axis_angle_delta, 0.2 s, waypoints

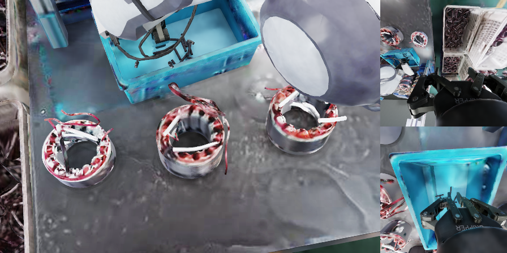R 602 -59 58, 4 -3 -100, 100 4 4, 24. L 348 353 394, 47 0 -88, 2 100 1, 88. Camera -1 4 856, 44 -8 -89, -25 -97 -3

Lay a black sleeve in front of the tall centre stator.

right position: -0.1 -0.1 -2.5; rotation: 0.60 -0.23 -0.77 2.6; gripper: 2.4
